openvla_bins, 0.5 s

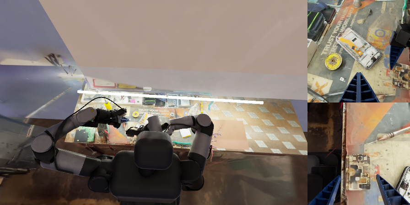R -114 253 1110, -47 41 78, 3 -88 48, 63. L -175 120 1096, 72 18 67, 22 86 -47, 0. Camera 1116, 0 -48 -88

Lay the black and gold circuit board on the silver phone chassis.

128 132 134 128 128 128 152 128 128 128 128 128 128 0
